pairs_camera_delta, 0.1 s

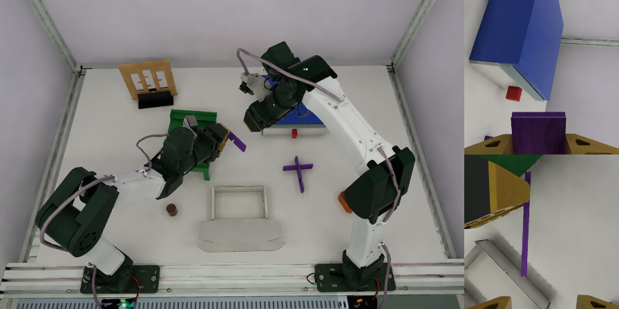R 60 -83 877, -42 32 85, 71 -48 52, 29. L -19 -56 963, 67 -45 59, 21 -65 -73, 23. Camera 954, -1 -50 -87

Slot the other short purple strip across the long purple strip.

R: position x=-17 y=+1 z=+8 rotation rx=+1.8 ry=+0.9 rz=+1.7 grip=+1 | L: position x=+4 y=-13 z=-24 rotation rx=+3.7 ry=+2.8 rz=-2.2 grip=-5
